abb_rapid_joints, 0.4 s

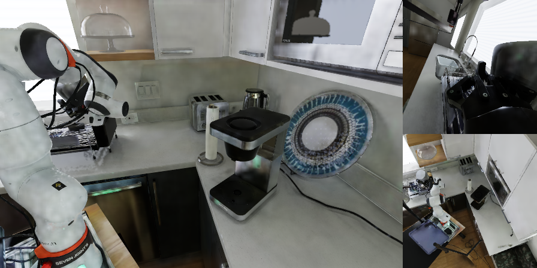R joints 18 -3 32 -134 102 103 22, 178 574 310, -53 84 -1, 77 49 41, 20. Camera 26 -571 601, 61 66 -44, 72 -69 -2
MoveAbsJ [17.5,-3.1,31.8,-134.2,101.8,102.9,21.6], vmax, fine, tool0;
g_MoveTo 19.6;

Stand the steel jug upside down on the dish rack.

MoveAbsJ [23.1,-6.1,37.6,-136.7,114.2,116.5,32.0], vmax, fine, tool0;
g_MoveTo 0.2;
